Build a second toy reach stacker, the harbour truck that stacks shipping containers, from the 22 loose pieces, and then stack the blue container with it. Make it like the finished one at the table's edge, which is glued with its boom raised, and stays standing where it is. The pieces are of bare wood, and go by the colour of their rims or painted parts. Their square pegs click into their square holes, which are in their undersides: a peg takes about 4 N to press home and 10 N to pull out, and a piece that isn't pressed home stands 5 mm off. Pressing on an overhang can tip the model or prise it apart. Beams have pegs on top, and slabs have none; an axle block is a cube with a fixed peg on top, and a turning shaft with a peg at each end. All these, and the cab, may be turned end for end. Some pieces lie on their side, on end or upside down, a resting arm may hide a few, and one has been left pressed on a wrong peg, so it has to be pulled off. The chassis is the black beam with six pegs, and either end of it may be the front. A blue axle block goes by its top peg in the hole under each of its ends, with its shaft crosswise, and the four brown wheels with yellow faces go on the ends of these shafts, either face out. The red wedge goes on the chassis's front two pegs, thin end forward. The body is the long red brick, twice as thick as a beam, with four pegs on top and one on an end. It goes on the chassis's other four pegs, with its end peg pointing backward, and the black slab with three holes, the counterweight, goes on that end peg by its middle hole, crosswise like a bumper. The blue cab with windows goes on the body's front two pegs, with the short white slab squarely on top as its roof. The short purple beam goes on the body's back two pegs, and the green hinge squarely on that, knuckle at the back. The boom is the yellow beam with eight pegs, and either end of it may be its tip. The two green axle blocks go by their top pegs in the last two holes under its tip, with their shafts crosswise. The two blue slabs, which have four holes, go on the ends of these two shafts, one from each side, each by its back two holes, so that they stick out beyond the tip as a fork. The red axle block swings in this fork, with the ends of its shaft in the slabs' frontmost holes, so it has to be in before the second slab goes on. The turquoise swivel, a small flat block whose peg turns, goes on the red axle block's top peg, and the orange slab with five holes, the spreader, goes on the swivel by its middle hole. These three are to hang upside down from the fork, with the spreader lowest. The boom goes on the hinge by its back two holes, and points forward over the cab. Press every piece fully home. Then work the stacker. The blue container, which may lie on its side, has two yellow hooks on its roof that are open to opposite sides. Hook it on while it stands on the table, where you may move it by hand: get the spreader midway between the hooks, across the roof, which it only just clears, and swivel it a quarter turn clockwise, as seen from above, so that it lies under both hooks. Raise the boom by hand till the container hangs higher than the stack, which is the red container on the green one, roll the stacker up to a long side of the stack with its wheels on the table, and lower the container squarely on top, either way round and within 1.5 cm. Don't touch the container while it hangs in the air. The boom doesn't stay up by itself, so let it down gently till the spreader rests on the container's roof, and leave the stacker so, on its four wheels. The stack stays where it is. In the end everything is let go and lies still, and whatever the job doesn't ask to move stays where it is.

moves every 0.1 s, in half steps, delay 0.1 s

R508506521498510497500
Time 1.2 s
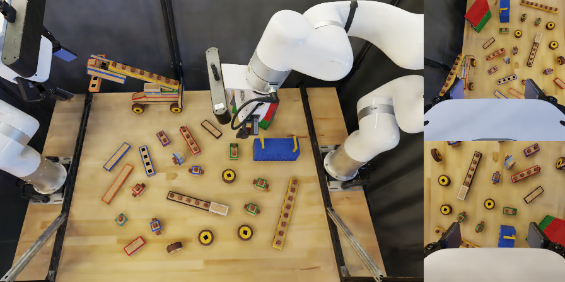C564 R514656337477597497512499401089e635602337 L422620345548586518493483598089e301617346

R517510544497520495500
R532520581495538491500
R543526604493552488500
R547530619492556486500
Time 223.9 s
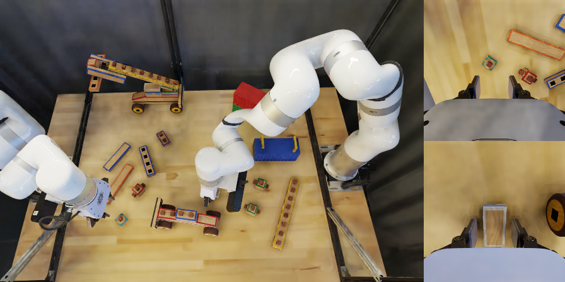C564 R495745316499600500520500598049e573614344 L416711294499600500487500401044e333602344

R502504499
hold
hold
hold
R500500500499502498471
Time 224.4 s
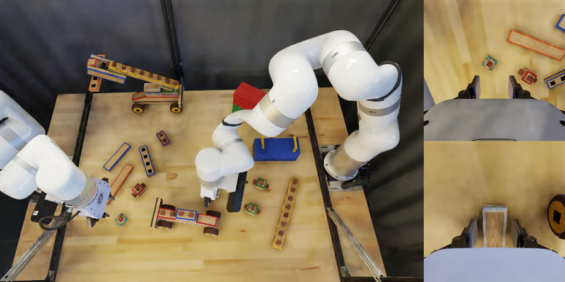C564 R495746316499600500520500598049e572614344 L416711294499600500487500401044e333602344

R500500500499502498471
R500500500500500500480
R502500499500500500490
R502500499500500500490
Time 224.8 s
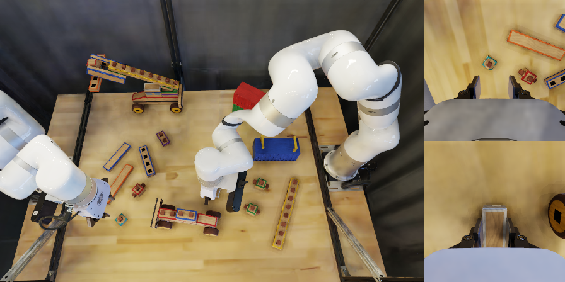C564 R495746316500600500521500598031e572614344 L416711294499600500487500401044e333602344

R500500500500500500490
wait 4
R500490500
R500480500
R491450489
R483424480500498500490
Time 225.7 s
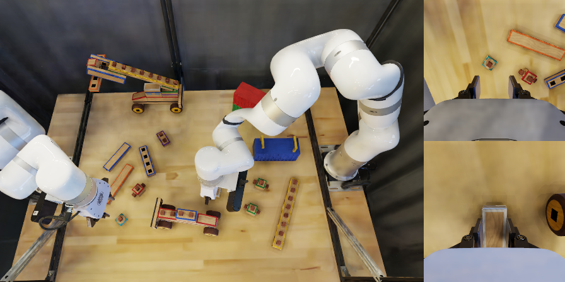C564 R496744316500600500521500598031e573614344 L416711294499600500487500401044e333602344

R459404455499494503490
R446400437500494504490
R438396423499494505490
R438398423498494504490
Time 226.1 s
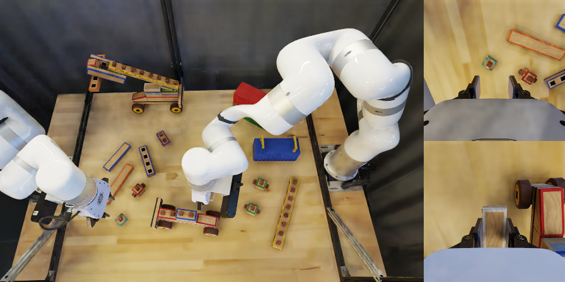C564 R489724306502600501518498598031e576612341 L416711294499600500487500401044e333602344

R439408429499494503490
R440416431498494504490
R456464454
R473508474
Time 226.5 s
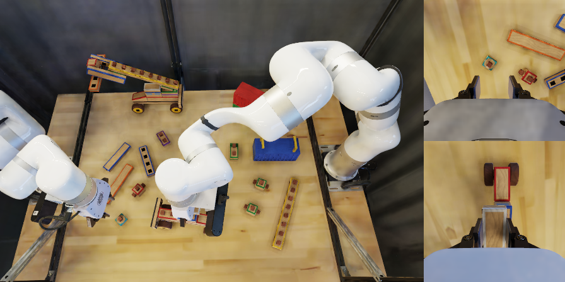C564 R479707291500600501513499599031e571615337 L416711294499600500487500401044e333602344

R493532492
R497526499
R499514503
R499506503
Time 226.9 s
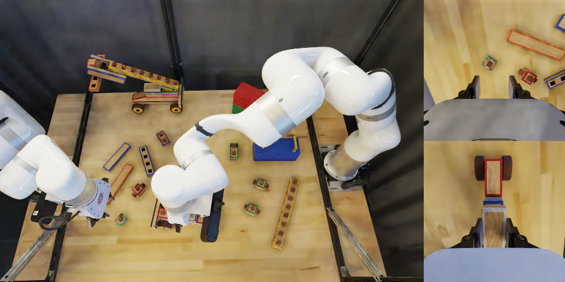C564 R477711289500600500513500599031e569617336 L416711294499600500487500401044e333602344

hold
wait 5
R500502500500498500490
hold
R500504500
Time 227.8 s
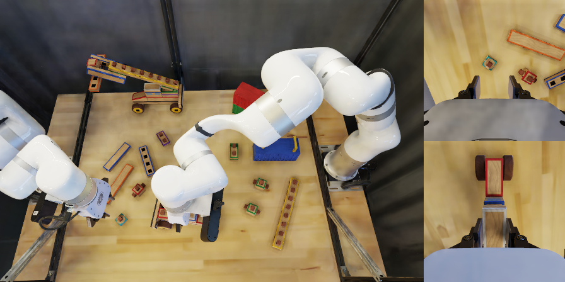C564 R477712289500600500513500599031e568617336 L416711294499600500487500401044e333602344

R500506500
R503508501
R503508501
R501506502
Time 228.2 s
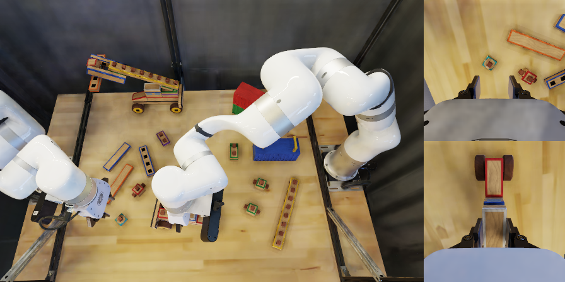C564 R477713289500600500513500599031e568618336 L416711294499600500487500401044e333602344

hold
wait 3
R501506502
R503512501
R503514501
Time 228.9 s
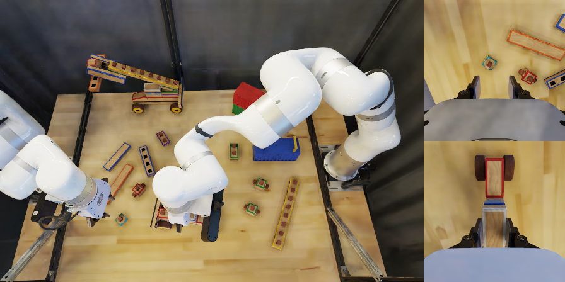C564 R477714290500600500513500599031e568618337 L416711294499600500487500401044e333602344

R504512502502500499490
R504512502
R505512501
R505512501
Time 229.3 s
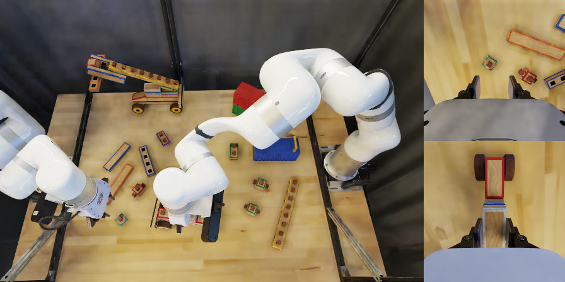C564 R477715290499600500512500599031e568618336 L416711294499600500487500401044e333602344

R504508502501500497490
R505508501
R505508501
R505508501
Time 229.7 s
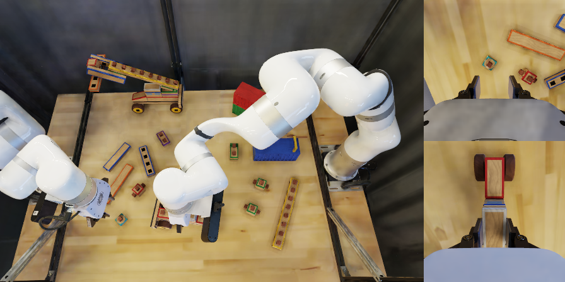C564 R477715290500600501513499599031e567618336 L416711294499600500487500401044e333602344

R505508501
R505508501
R505508501
R505508501
R505508501
R507512503
R508516502
R509514504
R511514503
R511514503
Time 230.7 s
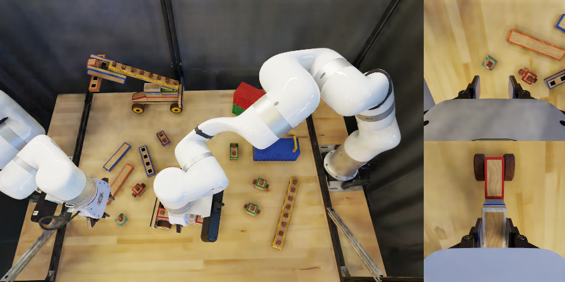C564 R476715290499600500513500599031e568618336 L416711294499600500487500401044e333602344

R511514503
R508514502
R508514502
R509514504
R509514504
R507510500502500496514
R504506500501500497514
R499498498500500500510
R495490499
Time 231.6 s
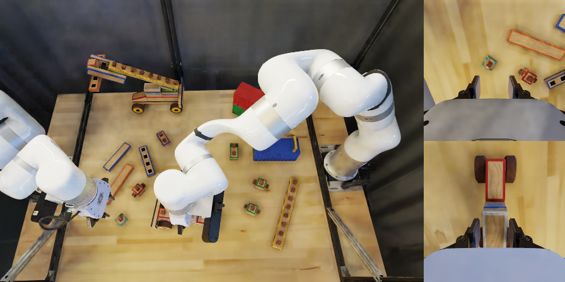C564 R477717290501600501513499599042e567618336 L416711294499600500487500401044e333602344

R497478499
R502468503500504500500
R513444522501518502507
R525426541504530502507
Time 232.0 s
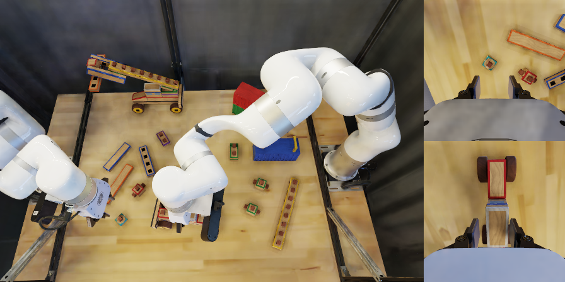C564 R478712291501600502517498599044e570617337 L416711294499600500487500401044e333602344

R540436572509540504500
R553456589509548504500
R566480607511550503500
R569492612512552505500
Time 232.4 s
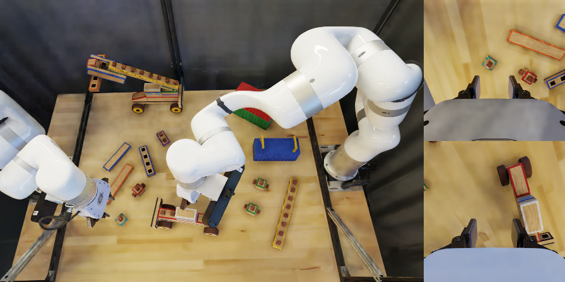C564 R487701307500600507548494588049e583608339 L416711294499600500487500401044e333602344

R574498612510552506500
R575498614510550506500
R575500614510552506500
R571502611511552507500
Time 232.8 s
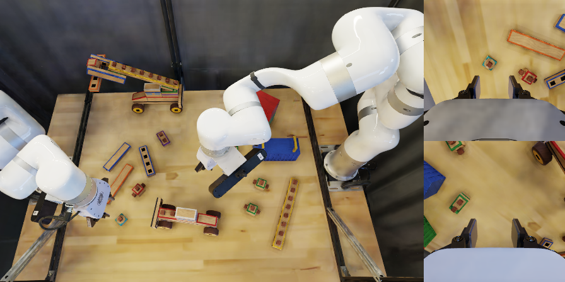C564 R502701331500599514579491561049e600602340 L416711294499600500487500401044e333602344

R560528593510550508500
R551556574510550508500
R545592557510550508500
R534612542508548509500
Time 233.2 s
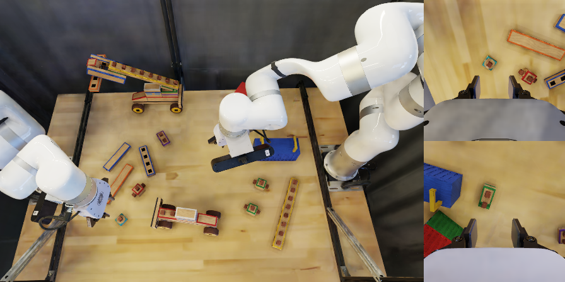C564 R512709350499598522597495524049e608600340 L416711294499600500487500401044e333602344

R532616527507536503500
R526606520505526501500
R515570510502512499500
R511542503
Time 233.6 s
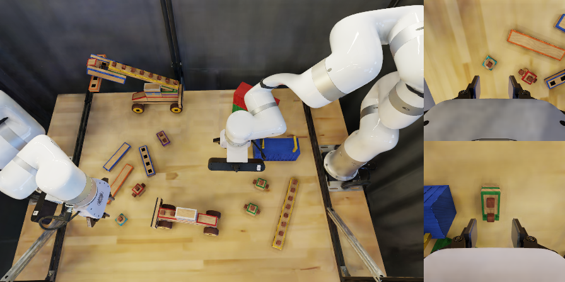C564 R516728356499596527600501499049e600602343 L416711294499600500487500401044e333602344

R500516500
R502504499
hold
hold
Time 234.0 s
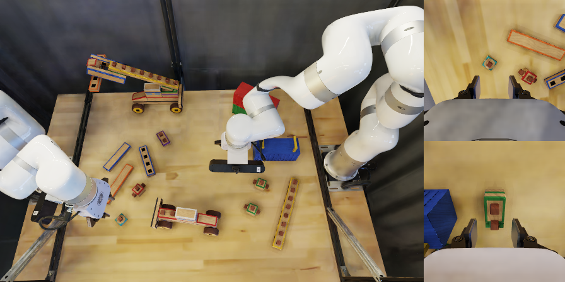C564 R517734356501596527600499498049e596603344 L416711294499600500487500401044e333602344

R499510498
R499520498
R502530499
R502536499
R502534499
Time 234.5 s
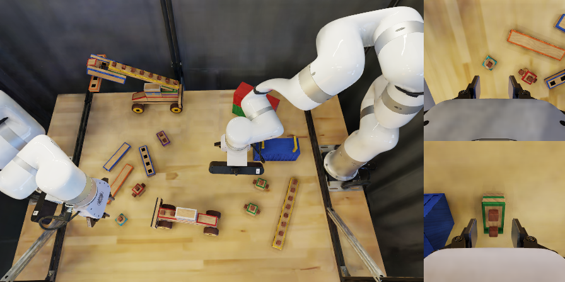C564 R517738356501596527600500498049e593604345 L416711294499600500487500401044e333602344

R502530499
R500522500
R502514499
R500506500498500501470
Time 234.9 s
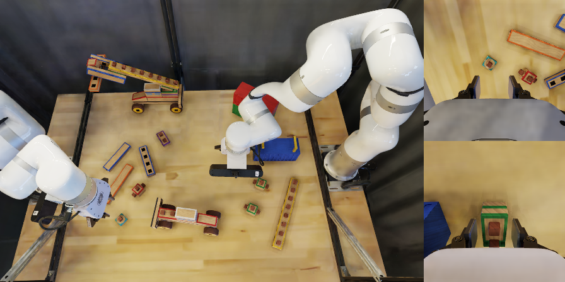C564 R517743356501596527600499498049e588605346 L416711294499600500487500401044e333602344

R498502501499500503470
R501500502500502500480
R502500499500500500489
R499500498500500500489
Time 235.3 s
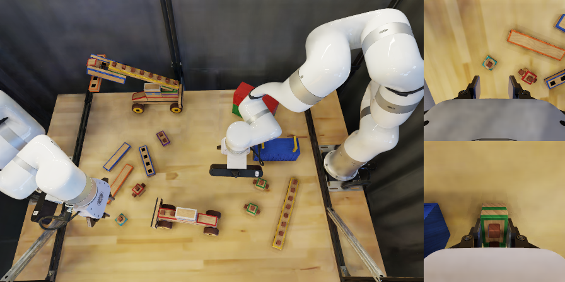C564 R517744356501597526600500498031e588606347 L416711294499600500487500401044e333602344

R500500500500500500489
hold
hold
hold
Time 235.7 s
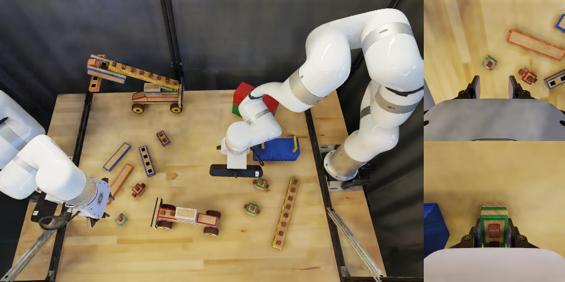C564 R517744356500597526600500498031e588605347 L416711294499600500487500401044e333602344

hold
R500490500
R500480500
R480462502500496500490
R466448506500492500490
R422454514499484503490
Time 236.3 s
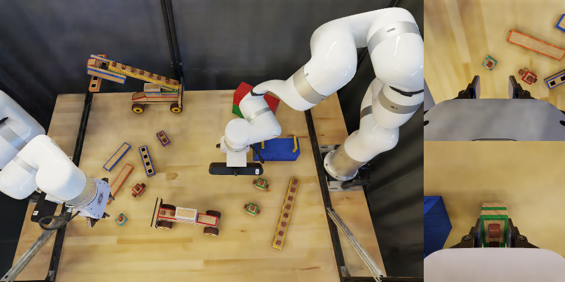C564 R516739356501597526600498500031e590605346 L416711294499600500487500401044e333602344

R389468521499476503490
R374482523498474501490
R370484524498474501490
R368486525499474503490
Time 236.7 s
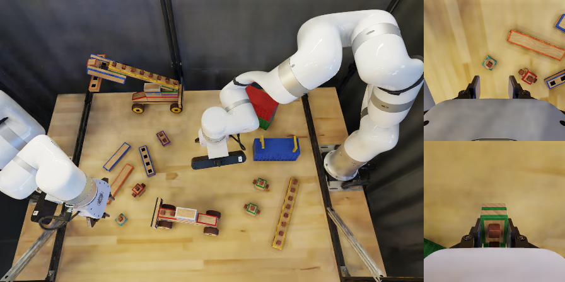C564 R494732361496597525598499519031e582609349 L416711294499600500487500401044e333602344

R368486525499472503490
R371486526499472503490
R368486525499474503490
R374490523499476503490
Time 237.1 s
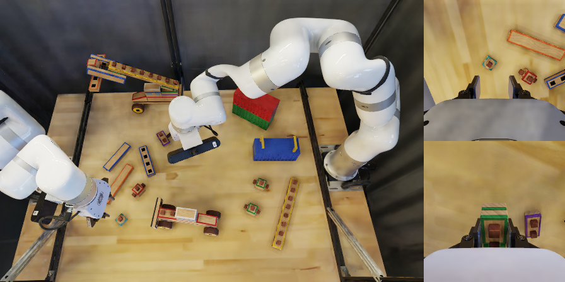C564 R467730367491597524591499541031e568619354 L416711294499600500487500401044e333602344

R381494522499478503490
R420518515499486503490
R452540505499492503490
R483542503
